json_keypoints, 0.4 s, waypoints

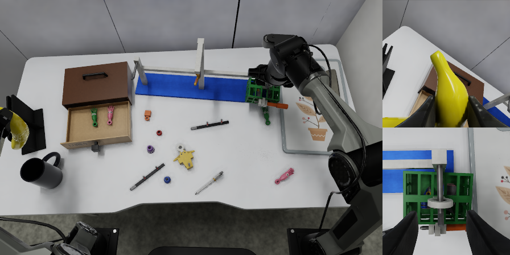R 434 -202 181, 37 -5 -93, -12 -99 1, 45. L 262 446 313, 87 8 -48, 34 -81 49, 30. Camera 3 -5 844, 40 4 -92, 0 -100 -4
{"right": {"points": [389.3, -195.5, 292.7, 437.3, -169.6, 181.0, 429.8, -234.2, 181.7]}, "left": {"points": [157.2, 437.4, 370.1, 270.5, 426.5, 324.7, 253.8, 466.4, 300.5]}}

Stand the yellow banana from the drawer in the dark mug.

{"right": {"points": [389.2, -196.1, 292.3, 437.0, -169.4, 180.6, 429.6, -235.2, 181.3]}, "left": {"points": [122.3, 488.1, 357.6, 232.5, 512.0, 315.6, 223.1, 517.8, 298.9]}}
